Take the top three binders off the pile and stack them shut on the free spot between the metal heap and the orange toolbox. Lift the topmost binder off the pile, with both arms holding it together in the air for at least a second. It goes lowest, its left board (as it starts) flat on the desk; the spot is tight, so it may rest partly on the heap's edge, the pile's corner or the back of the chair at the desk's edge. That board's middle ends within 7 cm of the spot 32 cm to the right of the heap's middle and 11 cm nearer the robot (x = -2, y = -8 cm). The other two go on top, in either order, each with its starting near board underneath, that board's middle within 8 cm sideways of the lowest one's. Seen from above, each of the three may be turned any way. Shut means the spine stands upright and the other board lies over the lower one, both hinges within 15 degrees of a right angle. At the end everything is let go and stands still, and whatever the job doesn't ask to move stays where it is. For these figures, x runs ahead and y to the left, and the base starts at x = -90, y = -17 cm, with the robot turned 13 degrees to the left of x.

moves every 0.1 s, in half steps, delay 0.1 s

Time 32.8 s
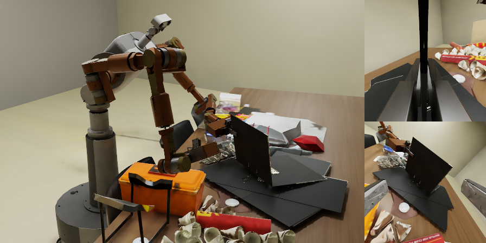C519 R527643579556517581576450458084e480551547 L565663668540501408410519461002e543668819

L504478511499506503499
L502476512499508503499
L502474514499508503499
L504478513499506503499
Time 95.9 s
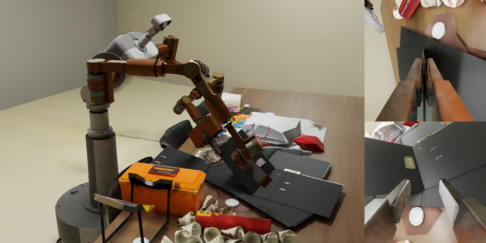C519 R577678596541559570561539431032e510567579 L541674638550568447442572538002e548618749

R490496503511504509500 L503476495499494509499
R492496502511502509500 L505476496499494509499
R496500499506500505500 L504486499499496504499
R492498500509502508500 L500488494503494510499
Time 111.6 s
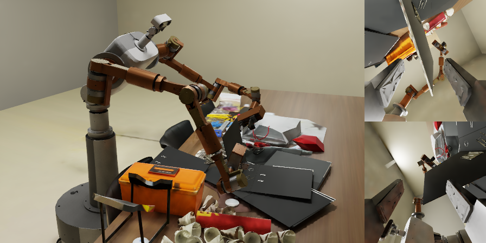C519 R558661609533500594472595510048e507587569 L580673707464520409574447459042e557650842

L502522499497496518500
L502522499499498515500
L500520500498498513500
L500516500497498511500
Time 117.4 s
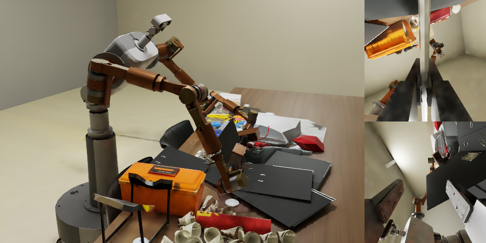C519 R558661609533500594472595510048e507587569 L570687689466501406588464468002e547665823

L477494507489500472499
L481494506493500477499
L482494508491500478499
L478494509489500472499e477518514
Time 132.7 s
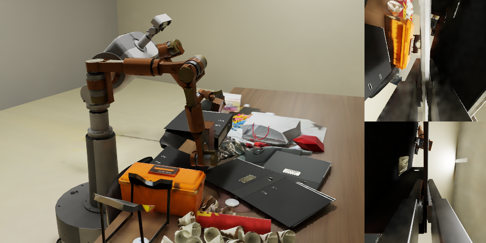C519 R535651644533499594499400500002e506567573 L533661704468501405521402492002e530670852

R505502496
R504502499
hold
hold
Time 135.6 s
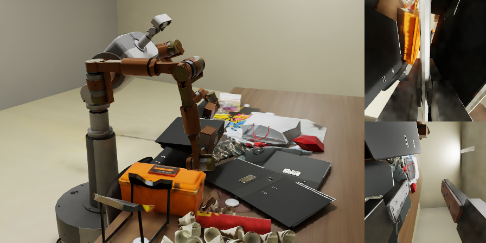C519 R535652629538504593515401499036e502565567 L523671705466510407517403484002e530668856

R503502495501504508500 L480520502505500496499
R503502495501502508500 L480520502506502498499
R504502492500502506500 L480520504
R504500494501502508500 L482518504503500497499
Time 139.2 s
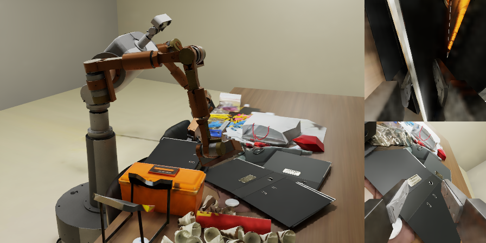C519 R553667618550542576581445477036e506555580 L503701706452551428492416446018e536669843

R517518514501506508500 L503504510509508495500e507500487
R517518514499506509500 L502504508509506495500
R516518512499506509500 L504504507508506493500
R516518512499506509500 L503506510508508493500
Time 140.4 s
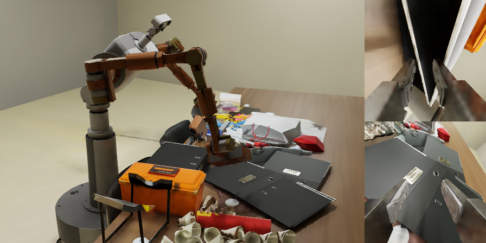C519 R564678625551554567586463464036e512558592 L507700713449563441479425437018e543665840

R514518512499506509500 L513490508495500497500
R517518514499506509500 L516490510495498497500
R517518514499506509500 L514490510493498498500
R517516514501506508500 L516490510494498500500
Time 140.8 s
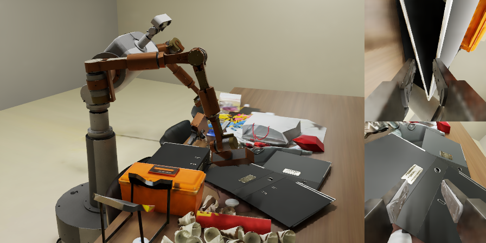C519 R567682628551558564586469459036e513560596 L510697715450562439478423440018e543664843

R514516510501506508500 L513492508494500500500
R514516510499506509500 L513492508491498499500e483506520
R514516512499506509500 L515492508491498497500e478508524
R517516514499506509500 L514492506489498497500
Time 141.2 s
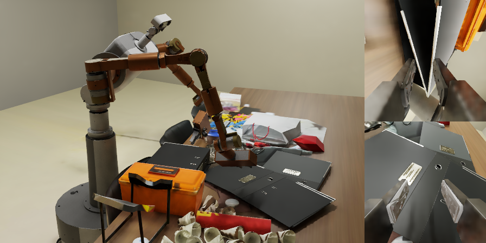C519 R571686630550562561586476454036e514561600 L513695716451558434478419445018e541664848

R517518514501506508500 L514492506489496497500
R515518514501506508500 L514492506489496497500
R512518511499506509500 L514492506491498497500
R514516512499504509500 L514494506491498499500
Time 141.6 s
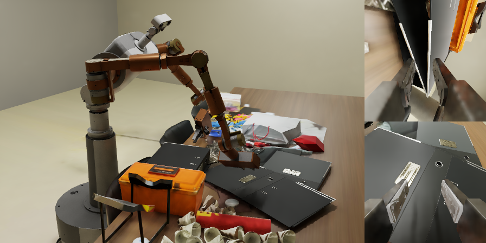C519 R575690632549565558584482449036e516563605 L516693717454553428477415452018e538664853

R516518512499506509500 L514492506489498497500
R517518513499506509500 L514492506489498497500
R515518514501506508500 L514492506489498497500
R515518514499506509500 L514492506489496497500e476508518
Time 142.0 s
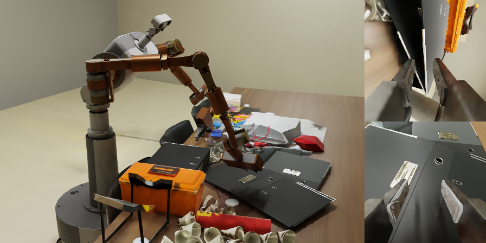C519 R578694635547569555582488444036e517566610 L519690718456547423476412460018e536664857

R514516510499504509500 L514494506491496499500e475510514
R514516512500504506500 L514492506491498499532
R514518512499506509500 L516490505489498497532
R515518514499506511500 L518488505489498497512
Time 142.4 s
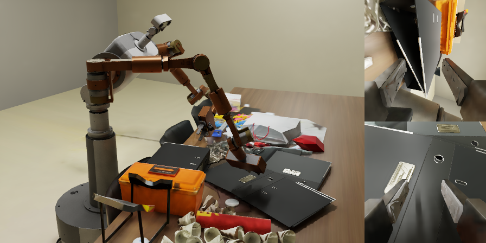C519 R582698637545572552580493440036e518569615 L522688719459541419475409467044e532665860

R517518513499506509500 L518488505489498497500
R514520512499504509500 L518488505489498497500
R512518513501504508500 L516492505489498497500
R506508506 L518490503489498497500
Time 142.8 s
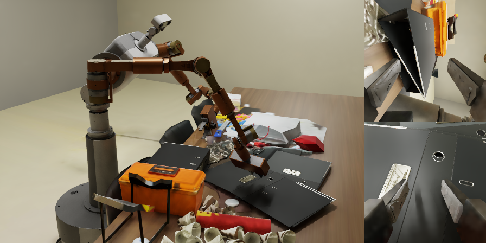C519 R585701639542576550577499436036e519572620 L526685720461534415473407475050e529665862

L520486502489498497500
L522484503489500497500
L522486503489500497500
L521484502489498497500
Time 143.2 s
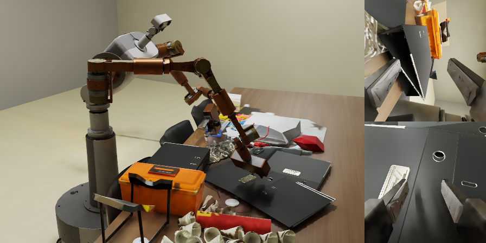C519 R586702640542576550576500435036e519573621 L531681721462527411471406483050e527666863

L520486502491498499500
Re500496487 L520486502491500497500
Re500496485 L520484502489500497500
L520484502489498497500
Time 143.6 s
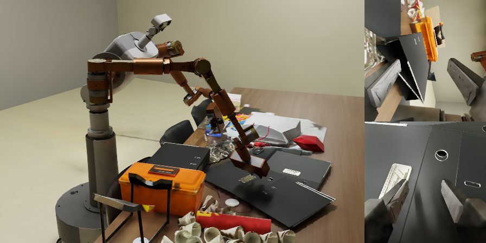C519 R585703641541576550577500436036e519573621 L536677721464520409469405491050e525668863

L520486502489498497500
L518488503491500497500
L515490501491500499500
L513492502493498498500
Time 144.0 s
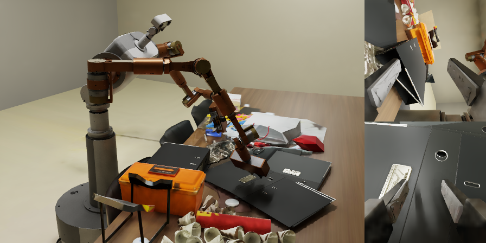C519 R585703640541576550577500436036e519573620 L540674721465514407467405499050e523670861

L513492500493498498500
L511492501493500498500
L511492503
L509494503496500499500
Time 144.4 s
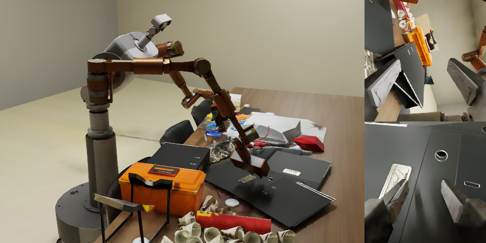C519 R585703640541576550577500436036e519573620 L542672722465509407466406503050e522671860

L509494501495500497500e491510490
Re498498488 L506496500496500499500
Re500498487 L506496500
L506496500497500499500
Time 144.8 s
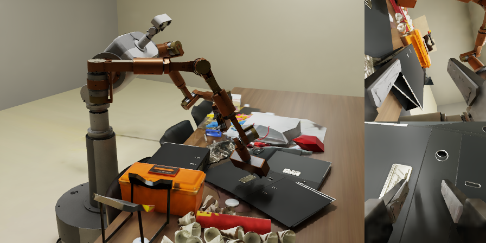C519 R585703640541576550577500436036e519573619 L544671722466506406466406506050e521673858

L506496500495500497500
L504498501
L504498501
L504498501497500499500
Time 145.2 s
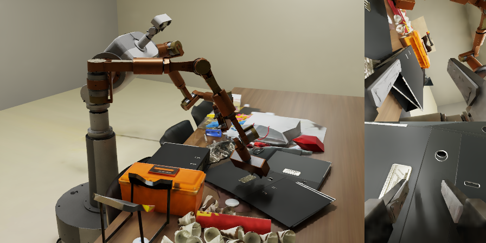C519 R585703640541576550577500436036e519573619 L545670722466504406465407508050e520673858

L503498501
L503500501
L503500501498500501500
L503498501
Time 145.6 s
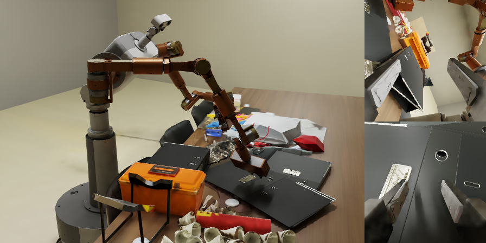C519 R585703640541576550577500436036e519573619 L546669722466503406465407510050e520673857

L503498501497500499500
L504500501
L504500501
L503498501497500499500
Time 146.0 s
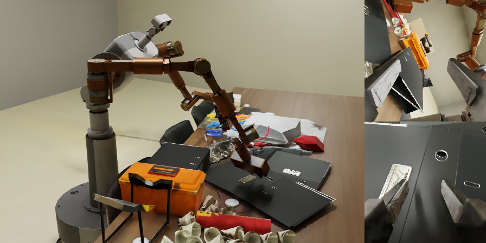C519 R585703640541576550577500436036e519573619 L547669722466502406464407511050e520674857

L503498501
L503500501
Re499498490
Re499498490
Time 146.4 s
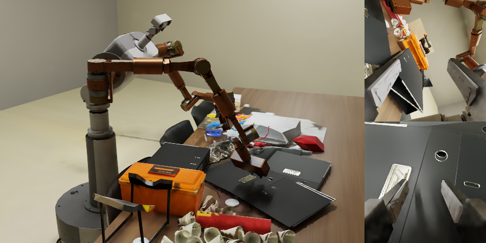C519 R585703641541576550577500436036e519573618 L548668722466501406464408512050e520674856

hold
hold
hold
R504512501
R509524501
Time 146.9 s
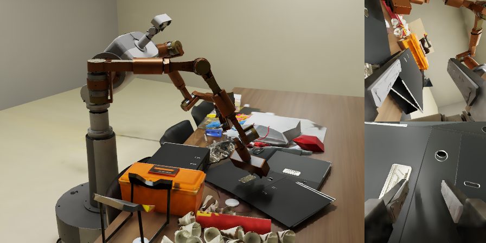C519 R586703641541576550577500436036e519573617 L548668722466501406464408512050e520674856

R509528501
R508526499
R506524500
R504520501
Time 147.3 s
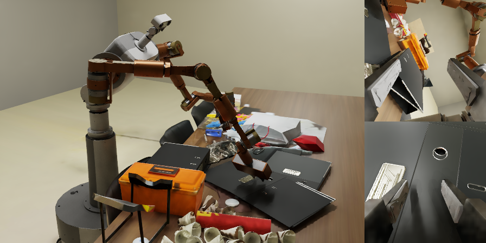C519 R588708641541576550577500436036e519578617 L548668722466501406464408512050e520674856

R502514499
R500510500
R500510500
R500510500
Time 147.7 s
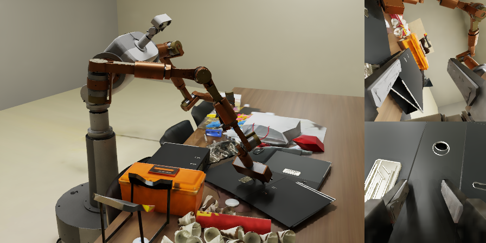C519 R589710641541576550577500436036e520581617 L548668722466501406464408512050e520674856

R500510500
R497512499
R496510493
R494506489
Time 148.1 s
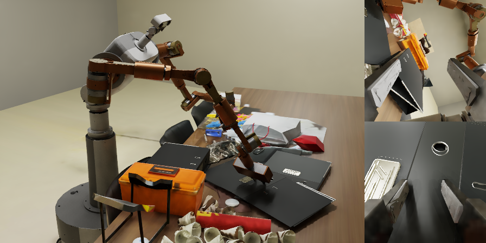C519 R589711641542575551577500437036e519582617 L548668722466501406464408513050e520674856

R493506490
R492506488
R494504489
R493506490
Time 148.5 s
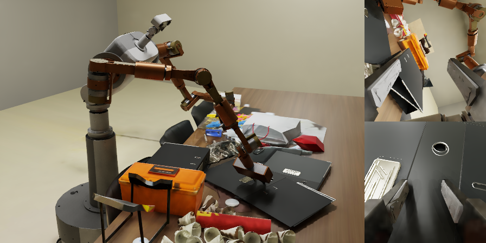C519 R589711641542575551578500437036e520582616 L548668723466501406464408512050e520674857

R493506490
R495506491
R495506491
R493506492
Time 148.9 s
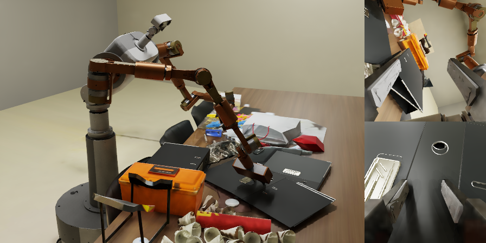C519 R589711640542575551578500437036e520582615 L548668723466501406464408512050e519674857

R493506492
R493506492
R495506491
R496506493
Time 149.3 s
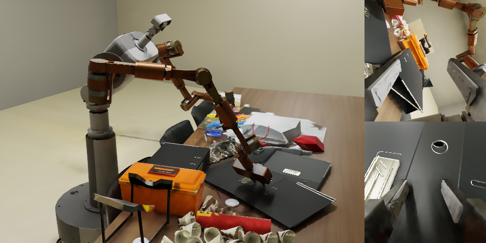C519 R588711639542575551578500437036e520582615 L548668723466501406464408512050e519674857

R493506492
R493506492
R495504491
R493506492
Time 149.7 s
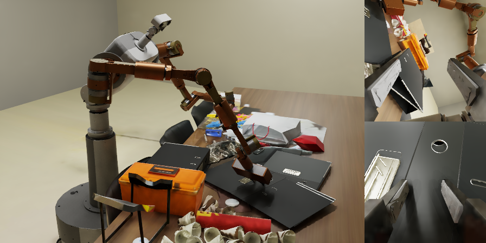C519 R588711638542575551578500437036e520582614 L548668723466501406464408512050e519674857

R493506492
R496506493
R496506493
R494506495
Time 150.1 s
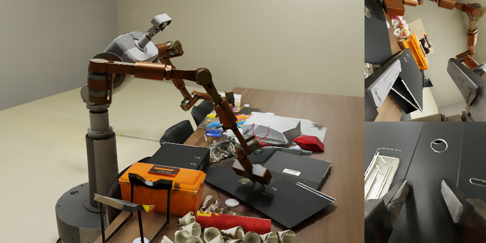C519 R588711637542575551578500437036e520582613 L548668723466501406464408512050e519674857

R494506495
R496506495
R497506497
R497506497
R497506497
R496506495
R496504495
R497506497
R497506497
R494506495
R497506497
R497506497
R496506495
R496506493
R493506492
R493504492
R493504492
R493506492
R494506494
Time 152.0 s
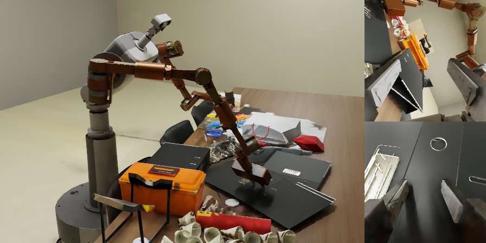C519 R587711636542575551577500437036e520581613 L548668723466501406464408512050e519674857

R494504494
R493504492
R493506492
R494506494
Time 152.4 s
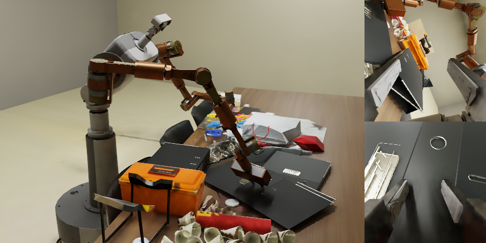C519 R586711635542575551577500437036e520581612 L548668723466501406464408512050e519674857

R494506494
R493504492
R493504492
R496506493
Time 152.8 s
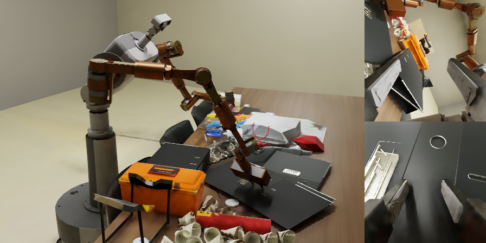C519 R586711634542575551577500437036e520581611 L548668723466501406464408512050e519674857

R497506497
R495504497
R497504497
R497506497
R497506497
R497506497
R497504497
R497504497
R497506497
R497506497
R497504497
R497504497
R497506497
R497494497
R497482497
R499474496
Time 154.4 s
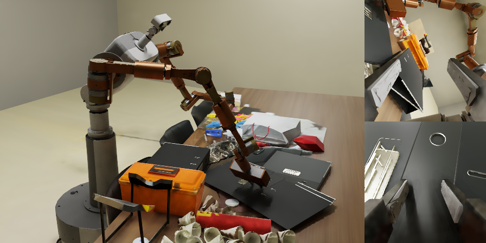C519 R584710633541576550577500437036e520580611 L548668723466501406464408512050e519674857

R497478499
R495482491
R493484483
R493482479
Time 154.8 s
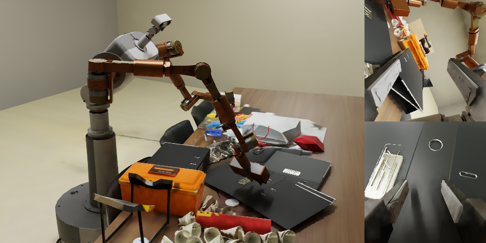C519 R584706631541576550577500436036e519575611 L548668723466501406464408512050e519674857

R493484479
R495488485
R490494482506512506518
R487498479511526513518
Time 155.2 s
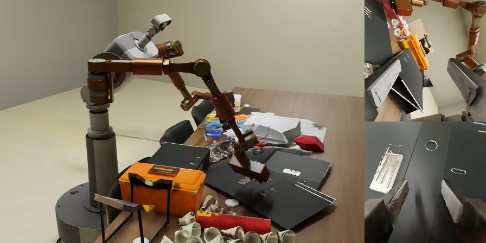C519 R582702628541576550576501435043e518572609 L548668723466501406464408512050e519674857

R486500477513530515500
R486498477513528515500
R486500475513528515500
R486500477512528513500
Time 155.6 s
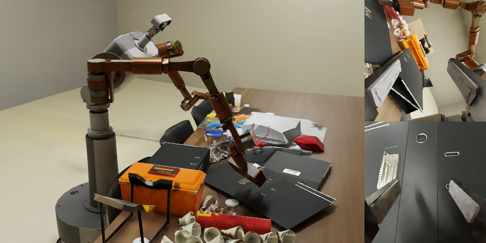C519 R579702623543576548560516421055e518570605 L548668723466501406464408512050e520674857

R486500475513530515500
R486498477513530515500
R486500477513528515500
R486500477513528515500
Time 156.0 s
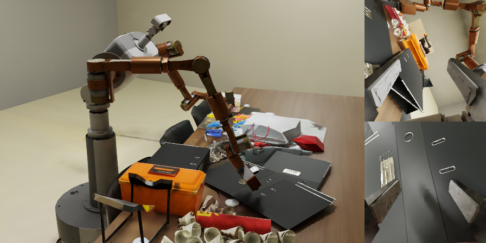C519 R577701618545577546538530412055e517568602 L548668723466501406464408512050e520674857

R486500475512528513500
R486498477512530513500
R486498477513530515500
R486498477513528515500
